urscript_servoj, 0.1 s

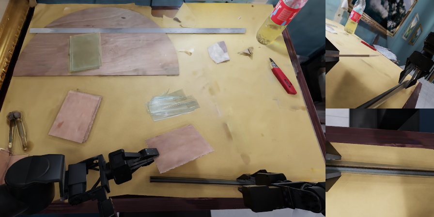R joints 63 -55 1 -149 36 37 53, 94 -232 36, 1 27 -96, 100 0 2, 19. L joints 2 64 -59 -113 -40 -21 18, 188 49 85, 33 -93 -17, -54 -3 -84, 3. Camera 160 30 572, 33 -3 -94, -2 -100 2
servoj([1.0961, -0.9620, 0.0215, -2.5949, 0.6274, 0.6394, 0.9167]) # right
rq_move(209) # right
servoj([0.0264, 1.1216, -1.0365, -1.9655, -0.7012, -0.3731, 0.3186]) # left
rq_move(248) # left

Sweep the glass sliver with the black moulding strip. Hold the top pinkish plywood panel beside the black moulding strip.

servoj([1.1150, -0.9771, 0.0232, -2.5904, 0.6407, 0.6253, 0.9143]) # right
rq_move(240) # right
servoj([-0.0024, 1.1056, -1.0354, -2.0189, -0.8582, -0.3174, 0.2549]) # left
rq_move(255) # left
